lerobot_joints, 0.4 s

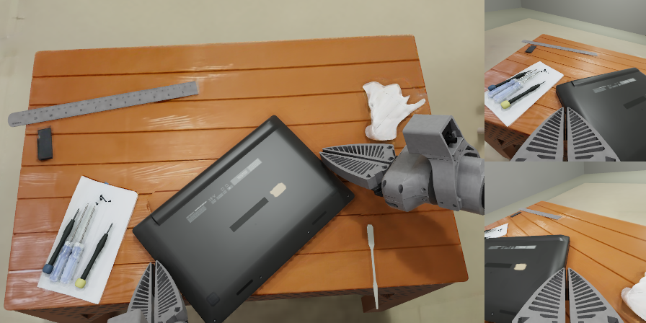R joints -28 -18 -16 -85 4 -48 47, 647 -35 27, 46 65 -60, 72 -67 -18, 2. L joints 78 4 -1 -140 -34 55 33, 481 244 26, 78 10 -62, 24 -96 15, 2. Camera 397 142 675, 36 -5 -93, -7 -100 3
{"right_j1.pos": -27.6, "right_j2.pos": -18.3, "right_j3.pos": -16.2, "right_j4.pos": -85.2, "right_j5.pos": 4.3, "right_j6.pos": -47.8, "right_j7.pos": 46.6, "right_grip.pos": 2, "left_j1.pos": 78.4, "left_j2.pos": 3.6, "left_j3.pos": -1.2, "left_j4.pos": -140.4, "left_j5.pos": -33.9, "left_j6.pos": 55.2, "left_j7.pos": 33.0, "left_grip.pos": 2}

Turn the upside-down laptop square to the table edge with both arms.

{"right_j1.pos": -35.7, "right_j2.pos": -17.1, "right_j3.pos": -12.4, "right_j4.pos": -96.1, "right_j5.pos": 4.6, "right_j6.pos": -54.1, "right_j7.pos": 41.4, "right_grip.pos": 3, "left_j1.pos": 75.1, "left_j2.pos": 9.2, "left_j3.pos": -6.2, "left_j4.pos": -138.3, "left_j5.pos": -38.0, "left_j6.pos": 58.8, "left_j7.pos": 25.0, "left_grip.pos": 3}
